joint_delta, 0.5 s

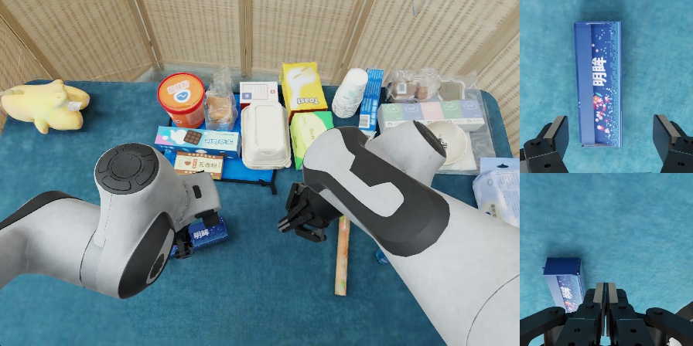R joints 27 7 -14 -137 46 124 -1, 410 -39 148, -26 52 -81, -90 -44 0, 1. L joints -4 -15 -9 -159 -4 144 9, 370 168 156, 0 0 -100, -90 -44 0, 60. Camera 241 9 840, 37 3 -93, 12 -99 2

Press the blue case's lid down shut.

R500500500500500500500499 L500506500505501502500500
